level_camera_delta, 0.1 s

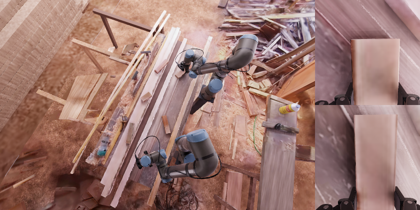R 292 1385 779, 0 100 0, -63 0 78, 53. L -80 1387 -115, 0 100 0, -42 0 91, 59. Camera 1412, 0 96 27, 100 0 0

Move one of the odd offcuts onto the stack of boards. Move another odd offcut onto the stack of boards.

R501499499500500500460 L500500500500500500459
